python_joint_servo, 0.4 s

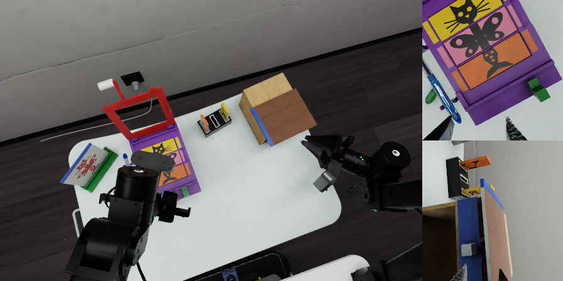R joints -24 115 26 72 -65 -95, 365 -303 121, 74 65 -16, 26 -7 96, 24. L joints -31 99 87 -55 -5 1, 364 102 204, 30 -12 -95, -51 -86 -5, 41. Camera 303 -3 807, 21 -9 -97, -34 -94 1
right.servo_j([-0.419, 2.015, 0.456, 1.250, -1.142, -1.652])
right.gripper.move(0.024)
left.servo_j([-0.534, 1.726, 1.524, -0.954, -0.079, 0.025])
left.gripper.move(0.041)

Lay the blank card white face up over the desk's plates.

right.servo_j([-0.427, 2.079, 0.480, 1.366, -1.198, -1.726])
right.gripper.move(0.023)
left.servo_j([-0.525, 1.699, 1.495, -0.925, -0.065, -0.089])
